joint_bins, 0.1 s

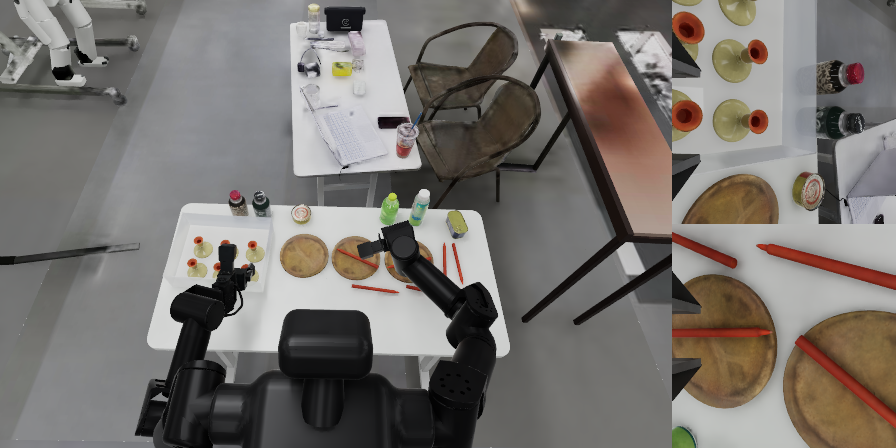R joints -53 -29 67 -71 44 27 80, 568 -238 115, 20 -22 -96, 96 25 14, 35. L joints 3 25 1 -119 41 61 22, 490 291 144, 76 0 -65, -1 -100 -1, 59. Camera -109 -12 1338, 55 0 -84, 3 -100 2

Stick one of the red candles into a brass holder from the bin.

129 130 128 136 127 124 122 71 125 128 124 136 124 122 125 129
